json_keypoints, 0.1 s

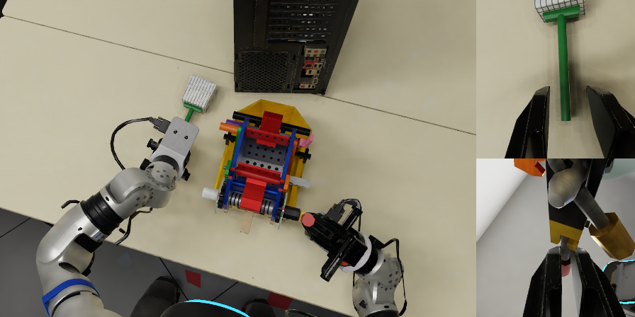R 252 -82 236, 12 79 60, -91 33 -26, 7. L 369 185 39, 69 13 -71, -10 -96 -27, 30. Camera 81 -28 942, 31 10 -95, 30 -96 0
{"right": {"points": [238.0, -176.8, 163.7, 264.5, -86.2, 239.0, 239.9, -77.2, 232.0]}, "left": {"points": [286.1, 169.2, 124.8, 366.4, 160.6, 32.6, 371.4, 208.5, 46.0]}}

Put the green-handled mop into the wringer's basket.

{"right": {"points": [237.9, -176.7, 163.6, 261.3, -85.0, 238.1, 243.1, -78.4, 233.0]}, "left": {"points": [288.5, 168.5, 127.1, 370.1, 159.8, 36.1, 375.0, 207.8, 49.6]}}
